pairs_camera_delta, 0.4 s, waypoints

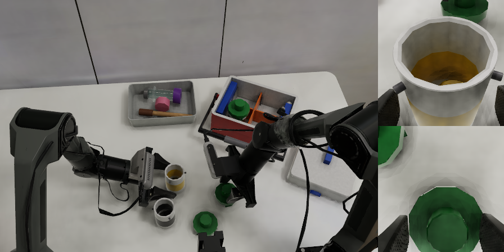R 99 161 965, -33 62 71, -23 -79 57, 52. L -46 145 997, 91 26 33, -1 80 -60, 71. Camera 919, 0 -59 -81

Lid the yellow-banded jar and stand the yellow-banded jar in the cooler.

R: position x=-2 y=+3 z=+5 rotation rx=+0.1 ry=+0.2 rz=+0.4 grip=-1 | L: position x=+5 y=+1 z=+5 rotation rx=+0.6 ry=-0.2 rz=-0.4 grip=+1
